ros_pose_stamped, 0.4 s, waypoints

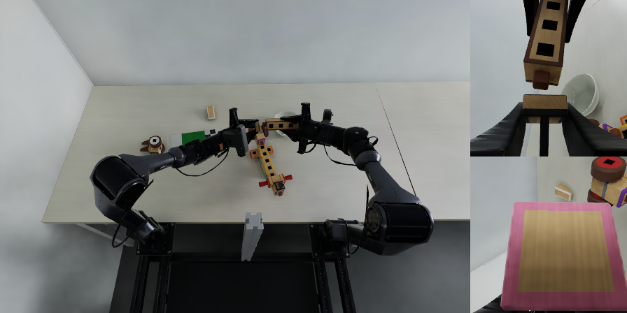R 323 -138 264, 57 70 -44, -58 -4 -82, 31. L 324 -37 249, 57 -79 -23, -57 -18 -80, 30. Camera -170 16 934, 48 1 -88, 2 -100 0
right_pose: {position: {x: 0.3225, y: -0.1382, z: 0.2641}, orientation: {x: -0.718, y: 0.450, z: -0.065, w: 0.527}}
right_gripper: {position: 0.0313}
left_pose: {position: {x: 0.3237, y: -0.0375, z: 0.2489}, orientation: {x: -0.452, y: 0.640, z: -0.622, w: 0.009}}
left_gripper: {position: 0.0304}

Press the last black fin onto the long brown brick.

right_pose: {position: {x: 0.3225, y: -0.1382, z: 0.2641}, orientation: {x: -0.718, y: 0.450, z: -0.064, w: 0.527}}
right_gripper: {position: 0.0000}
left_pose: {position: {x: 0.3254, y: -0.0455, z: 0.2495}, orientation: {x: -0.446, y: 0.638, z: -0.628, w: 0.002}}
left_gripper: {position: 0.0000}
